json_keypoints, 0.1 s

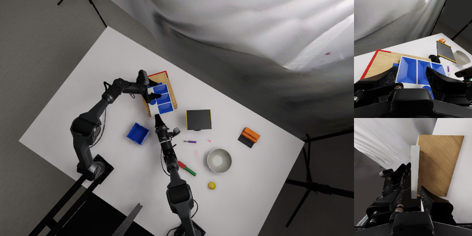R 401 166 119, 64 77 2, 1 2 -100, 41. L 519 247 145, 54 -63 -55, -62 -74 25, 71. Camera 276 -30 1187, 16 10 -98, 54 -84 0
{"right": {"points": [324.1, 73.7, 116.1, 401.0, 164.9, 149.7, 401.5, 166.4, 88.5]}, "left": {"points": [454.1, 323.2, 211.6, 490.5, 213.1, 156.4, 547.1, 281.0, 133.7]}}

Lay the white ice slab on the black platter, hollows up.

{"right": {"points": [334.5, 90.9, 112.7, 414.1, 180.5, 143.6, 414.1, 180.9, 83.3]}, "left": {"points": [481.1, 361.2, 230.1, 530.6, 279.2, 153.6, 561.9, 318.3, 148.4]}}
